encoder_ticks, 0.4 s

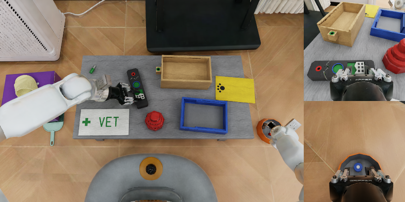R joints -37 43 -44 32 117 -7 13, 420 -678 31, 35 -37 -86, -74 -68 -1, 40. L joints -4 -41 69 -88 -53 14 28, 501 50 314, 19 -68 -71, -96 -27 0, 36. Camera 155 -4 1198, 34 0 -94, -1 -100 0
1631,2533,1550,2410,3381,1970,2193,40,2001,1580,2835,1047,1440,2210,2369,36

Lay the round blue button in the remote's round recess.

1638,2562,1544,2356,3373,1960,2173,0,2001,1581,2835,1046,1440,2210,2369,36
